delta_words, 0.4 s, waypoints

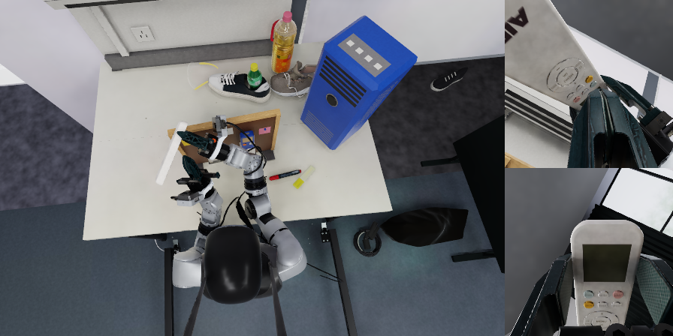R -188 613 293, -83 -51 22, -38 81 45, 47. L -176 641 234, -30 -82 49, 90 -41 -14, 0. Camera 1004, -1 95 31, 100 1 0

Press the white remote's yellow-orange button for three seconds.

R left 2 up 7 near 7 ccw 3 tipleft 2 close 44 L left 2 up 3 near 1 tipaway 2 cw 2 tipright 2
